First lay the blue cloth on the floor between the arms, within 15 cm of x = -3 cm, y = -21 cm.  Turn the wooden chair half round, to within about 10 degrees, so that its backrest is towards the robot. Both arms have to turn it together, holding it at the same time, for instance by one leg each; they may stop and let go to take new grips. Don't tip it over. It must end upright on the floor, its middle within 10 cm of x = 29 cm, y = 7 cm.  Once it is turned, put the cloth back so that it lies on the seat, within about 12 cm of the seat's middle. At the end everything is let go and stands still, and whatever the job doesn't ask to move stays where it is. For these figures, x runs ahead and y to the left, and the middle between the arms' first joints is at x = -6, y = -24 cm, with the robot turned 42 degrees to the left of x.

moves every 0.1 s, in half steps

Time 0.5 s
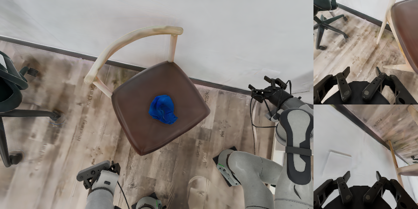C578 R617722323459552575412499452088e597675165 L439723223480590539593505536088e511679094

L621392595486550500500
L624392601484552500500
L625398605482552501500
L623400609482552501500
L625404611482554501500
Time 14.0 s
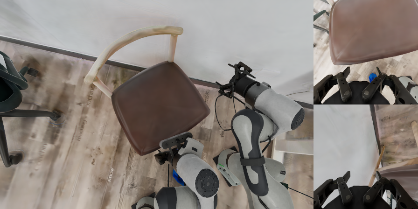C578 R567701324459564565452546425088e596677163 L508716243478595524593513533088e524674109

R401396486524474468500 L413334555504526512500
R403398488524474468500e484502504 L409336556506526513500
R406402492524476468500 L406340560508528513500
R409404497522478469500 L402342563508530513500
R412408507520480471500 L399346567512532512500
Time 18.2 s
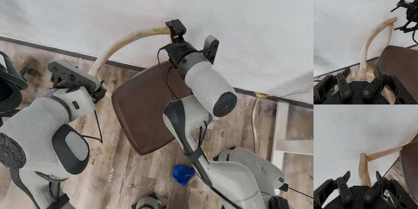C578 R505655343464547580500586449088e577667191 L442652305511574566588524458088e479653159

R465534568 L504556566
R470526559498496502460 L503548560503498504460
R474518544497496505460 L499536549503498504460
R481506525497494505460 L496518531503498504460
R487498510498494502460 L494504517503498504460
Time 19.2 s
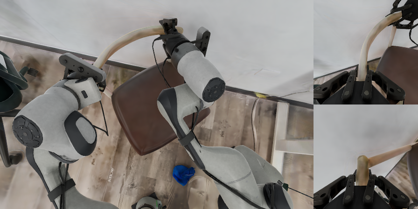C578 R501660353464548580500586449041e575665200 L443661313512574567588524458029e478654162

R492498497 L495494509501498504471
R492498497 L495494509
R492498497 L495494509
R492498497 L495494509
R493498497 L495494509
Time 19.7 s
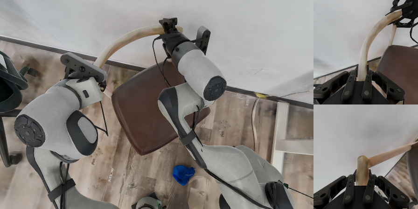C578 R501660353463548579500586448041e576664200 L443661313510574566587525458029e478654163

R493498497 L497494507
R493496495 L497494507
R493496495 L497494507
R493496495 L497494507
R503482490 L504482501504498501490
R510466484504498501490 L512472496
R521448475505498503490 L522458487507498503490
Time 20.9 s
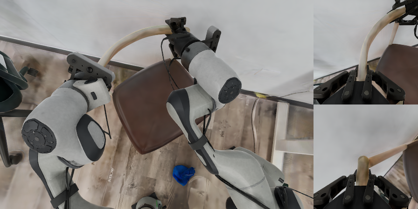C578 R506654349460547579498585448039e581663197 L448655310506574567586530459029e480653159

R504438471511490506490 L529454447510488503490
R489446479511486506490 L520464446508484501490
R472452486509480507490 L514468443508480499490
R460454492509476505490 L509470440510476499490
R447454494509468507490 L510472432510470499490
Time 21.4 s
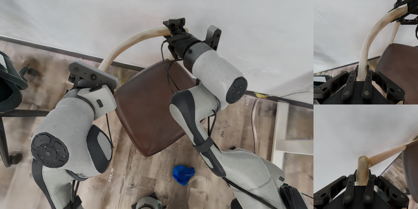C578 R503653347453547575502585448039e585661198 L448653303498575567589531468030e484652153

R437452495509464507490 L509470426512466498490
R428450494509460507490 L512470419512462500490
R424448493511458506490 L516470417512460500490
R424446489511458506490 L520470416514460500490
R423446485511458508490 L522472414514460500490
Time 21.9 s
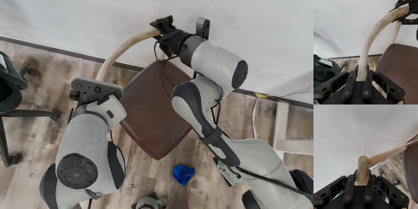C578 R492653346438547562513585449039e592656208 L447653292482575564594532489030e492653143

R422446479509458509490 L526472413514460498490
R421448473507458509490 L528474413512462498490
R422450467507458509490 L532474412512462498490
R423450461505456509490 L534474412510462501490
R425450456505456509490 L538476412510462501490
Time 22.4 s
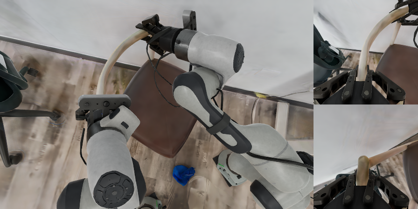C578 R480653343425546547524586454039e597654220 L450652280467574559594532512031e501655135

R426450450505456509490 L540476411510462501490
R427448446505456509490 L540476413510462503490
R427448442505456509490 L540478415510462503490
R430448437505456509490 L542478417508462503490
R432446435503456510490 L543480419508462503490
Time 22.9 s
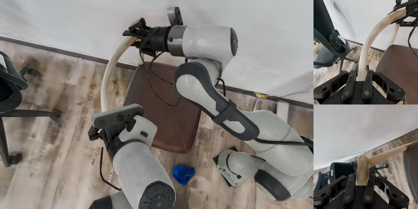C578 R470653336416547527535585461039e599654230 L457652267454573550588532535030e511659130

R436446433504456512490 L543480421508462503490
R439444430504456512490 L544480425509462505490
R443444428504456512490 L546480427507462505490
R445444425504458512490 L546480429507460505490
R448442423504458512490 L547480433505460503490
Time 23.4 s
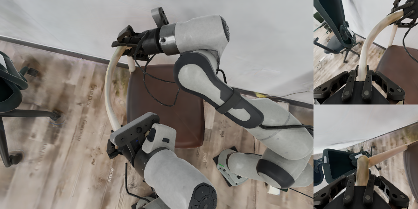C578 R461654326412546505543585470040e600656240 L467652256443573538577532555029e519663128

R452442422504458512490 L547480435505460503490
R456442420504458512490 L547480436503460504490
R460442417502458512490 L548480438503460506490
R463442414502458512490 L548480440503462506490
R467440414502458512490 L550480440501462506490
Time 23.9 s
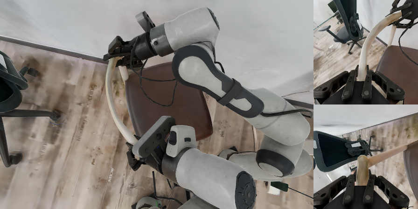C578 R455654314413547483549585481040e599659248 L478652248436573524562531572029e526666132

R471440411502458512490 L550480442501460506490
R475440411500458512490 L552480444501460506490
R481438410500458514490 L553480446499460506490
R485438411500460514490 L555480449499462504490
R490438417498464514490 L552480454499464504490
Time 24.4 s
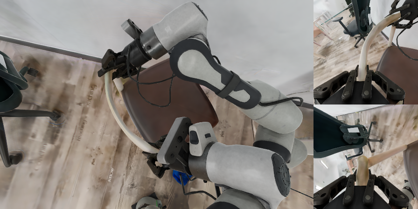C578 R452654300420547463552585493040e597663256 L491652242431572509543531585029e531668140

R495440422498466512490 L548480457498466502490
R496442432498470512490 L541482462498470502490
R497442440500474512490 L535482465498474500490
R496446442500480512490 L522488460500478500490
R492452443502484512490 L514494456500482498490
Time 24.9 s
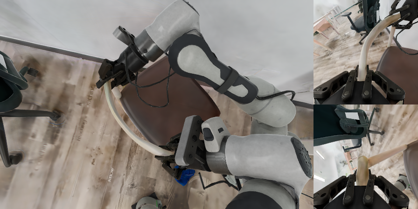C578 R452654292426546451553585501040e594666260 L499651240429571499530531590029e533669150

R488460443503488510490 L498502448502488498490
R484468444505492507490 L490510443502490498490
R479480442505494507490 L481518436504494497490
R477492439507496507490 L476526431504496497490
R480488448505498507490 L479522438
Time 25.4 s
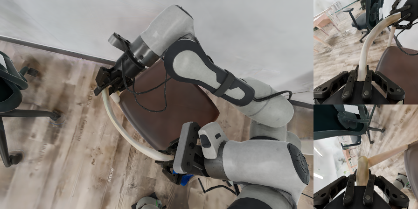C578 R450655286429547448552585505040e593666259 L498654236432573498527528592028e533669146

R483494452507500507490 L479524440
R486498458507502505490 L480524446500498500490
R488502459507502505490 L482526448
R491500465507504505490 L483524452
R491502469505504505490 L485524456500498502490
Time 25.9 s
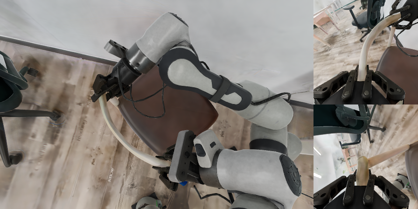C578 R448657281429548447552585507040e593665258 L497656232432573499527526593028e535671139

R494504473505504505490 L486524460
R495508477505504505490 L484524462
R495510479505504503490 L484524462
R495512481505504503490 L485524464500500500490
R498508486505504503540 L487520468500500500540
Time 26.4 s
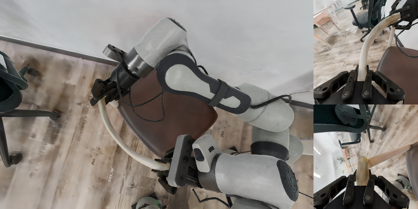C578 R447659279429548448552585508040e594664256 L496658229432573499526526593029e536672136

R501506490505504503540 L490518471500500498540
R503504493505506503540 L490516475500500498540
R507504493504504501540 L492516475498500498540
R512508488506502499529 L493522467495498497539
R514510486506500497516 L495524468493498497527
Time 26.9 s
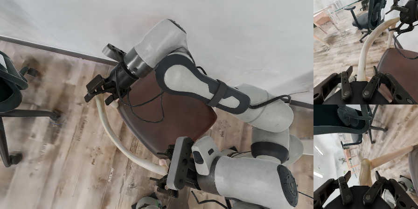C578 R445658279427545449550587506084e594664256 L495657229431573501526523594073e536673135

R514510486506500497500 L498524472493500497515
R514512486505502495500 L501518480
R512510484505502495500 L502512488
R508508485505500495500 L503504493
R504502489
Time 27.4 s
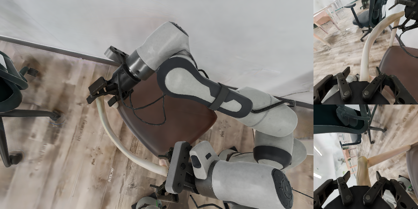C578 R447660278428547450551586507087e595662253 L495660225432573499527526593088e540677132

R501498494 L501498504
L499498504
R501498506 L499498504
R501500506 L499498504
L501498504
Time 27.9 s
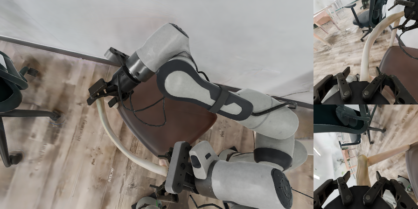C578 R447660278428548451552585508087e596661252 L495660225432573499526526593088e540677133

L501498504
R498496498 L503498504
R498494498 L503498504
R498494498 L503498504
R498494498 L503496504
R498494498 L503498504
R496496499 L503498504
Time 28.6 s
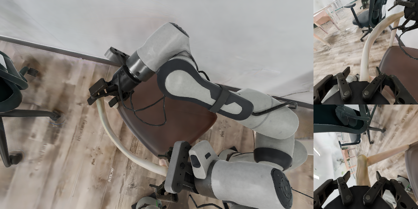C578 R448660278428548450552585509087e596661252 L494660226432573500527525593088e539676133

R496496499
R496498499
hold
L502502498
hold
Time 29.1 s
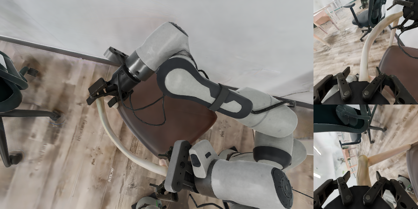C578 R447659277428547449551586508087e595662253 L495660226432574500527526593088e539676133

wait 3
R513494508 L508488499
R525486517 L518478499
R557470528506498501500 L524456500504502499500
R583458540508498501500 L527440502506506497500
R619442541517492504500 L504430501511514490500
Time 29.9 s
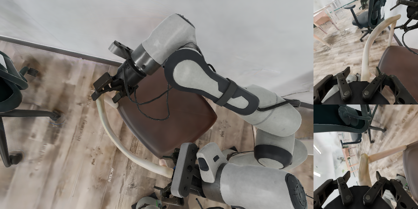C578 R454655281429547448550586510087e597662253 L499655225432574502529524593088e538674134

R642432534523488507500 L480426503512520484500
R656430516531482508500 L441436499515530476500
R658434503538480509500 L413448499516538469500
R656442487544476510500 L383464501515546465500
R651448480548474509500 L365482502513550462500
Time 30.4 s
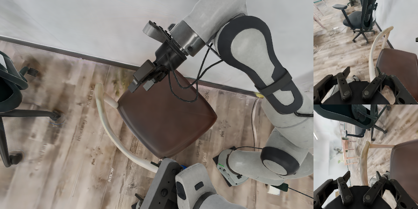C578 R485639285434551445538586534087e604658246 L485641223445581520546510588088e529669131

R641458467554474510500 L356498511511552462500
R629464459556476512500 L354506521509554462500
R604478448562484511500 L372510539508552469500
R577492444566494509500 L390508550508550473500
R540508427571504504500 L415506569511548478500
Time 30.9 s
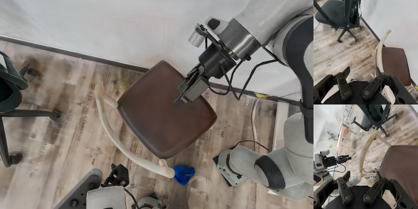C578 R511628275439561450519573566087e601654229 L457640226473589536570493571088e513661125

R518520415575508503500 L429504581514548482500
R493532400574512497500 L447502595518548483500
R482538387574514495500 L459500605520546483500
R466544376571516488500 L473500617523544480500
R457552369568516482500 L482500626525544478500
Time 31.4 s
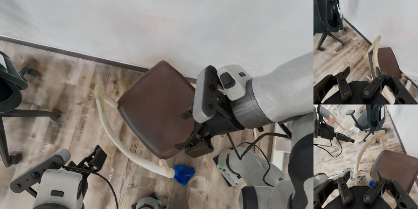C578 R511629251442580483522536591087e590659199 L447642242496586550584476548088e500656130

R449564372563516475500 L487502635525544474500
R450572378560516467500 L491506643524546472500
R454578404548514467500 L496516636518540473500
R457576427536512470500 L499524630515534476500
R469568466521512479500 L507524602510524484500
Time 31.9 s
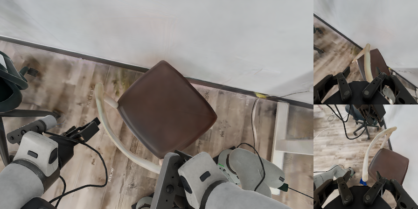C578 R501639226457590510528503596087e581671179 L445645263522579557587457525088e488653140

R477560497510510486500 L513522577509516491500
R490540518503512493500 L515506544508510497500
R500526526502512498500 L513494520506506501500
R504518530500512500500 L509488509506504501500
R504516528500510502500 L507488505506504501500
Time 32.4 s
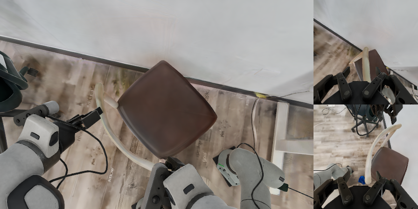C578 R498645223463592514528497596087e579673177 L445649272529577557586453519088e484652145

R504516526500510502500 L507492505506504501500
R504516526502510502500 L507494505504504501500
R501514522502510502500 L505496505
R498512516504508501500 L505498503
R497508510504506501500
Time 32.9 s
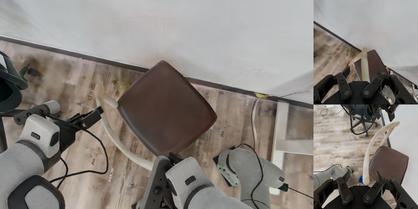C578 R499646226463592514532498595087e579674176 L446648272530576557587453517088e484652145

R497504505506504501500
hold
hold
hold
R503496504
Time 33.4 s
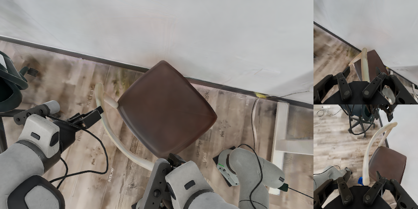C578 R498647226463591518534496594087e578676174 L446648272530576558587453517088e484652145

R503496504
hold
hold
hold
hold
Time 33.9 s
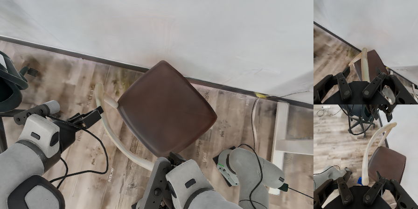C578 R498647226463591518534495594087e578676174 L446648272530576558587453517088e484652145

hold
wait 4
R499498496
R499500494
R497500494
R497500494
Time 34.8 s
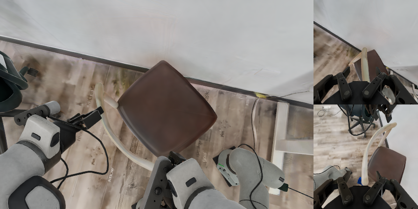C578 R498647227463591517533496594087e578676175 L446648272530576558587453517088e484652144

R499500494
R499500496
hold
hold
hold
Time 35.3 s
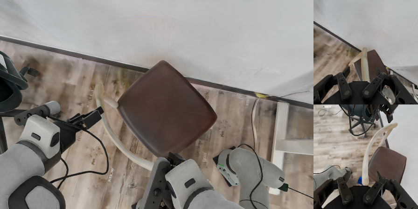C578 R498646226463591517532496594087e578676175 L446648272530576558587453517088e484652144

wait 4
R498508502 L503506508
R497516505 L504512514
R487536510 L512528529
R480556517 L518544540
R475572522 L523556547
R470582527 L525562549
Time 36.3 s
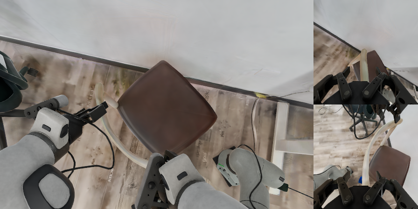C578 R496651226464592513532498595087e578676174 L448653277529576558587453517088e485652145

R475576524507502503460 L522552539500500500460
R481566521508502503460 L515542530500500500460
R490544518509502505460 L508522515500500500460
R496526515509500505460 L503510506500500500460
R498514514509500507460 L502500500500500500460
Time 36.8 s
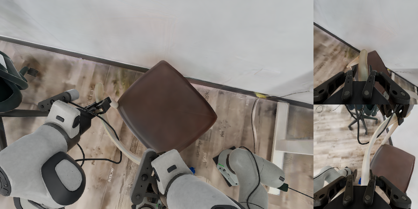C578 R493660228466593513533499594041e576681170 L451661283530576558587453517042e485652145

R500510514509500507460 L502496500500500500460
R499510508507498505464 L502496500500500500463
R498510500507498505474 L500498498500500502467
R496510499507498503474 L497498496500500502467
R496510499507498503474 L497498496500500502467
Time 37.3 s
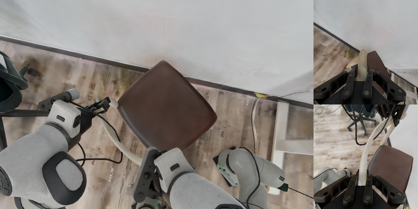C578 R493660230464592515534498594026e576682169 L452661283530576558586453517033e486652145

R496510499 L497498496
R496510499 L497498496
R496512499 L497498496
R496512499 L497498496
R496512499 L497498496
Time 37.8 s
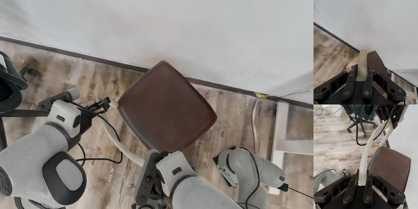C578 R493660230462591518533495594026e576685167 L452661283530576558586453517033e486652145

R496512499 L497498496
R496512499495498497490 L497498496
R499498508493498497490 L499488506498500502490
R501486518492498497490 L502478516
R505472532490498497490 L507466531494500501490
R507456546488500498490 L511454547492500501490
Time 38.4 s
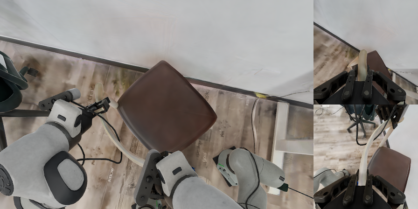C578 R493660230462591518533495594026e576684167 L451661283528578557588455518032e485652146

R511444561484500498490 L515444560492500499490
R515432573484500500490 L517436574493500497490
R517430576484496500490 L514436571495496497490
R519430572484492500490 L509438559495492497490
R522438553488488500490 L501446532499486494490
